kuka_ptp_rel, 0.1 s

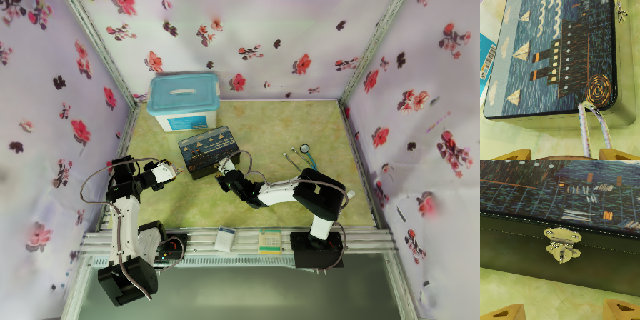R joints 63 101 45 26 24 11, 271 66 86, 72 51 -48, 59 -80 4, 34. L joints 18 45 36 -40 45 77, 240 256 178, 65 -53 -54, -76 -40 -51, 29. Camera -165 -3 950, 50 -1 -87, -1 -100 0

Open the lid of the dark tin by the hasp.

R: PTP_REL {A1 0.50, A2 0.98, A3 0.79, A4 -0.33, A5 1.44, A6 0.79}
R: GRIP(30.0)
L: PTP_REL {A1 1.29, A2 0.50, A3 0.33, A4 -0.86, A5 1.04, A6 0.85}
L: GRIP(19.3)
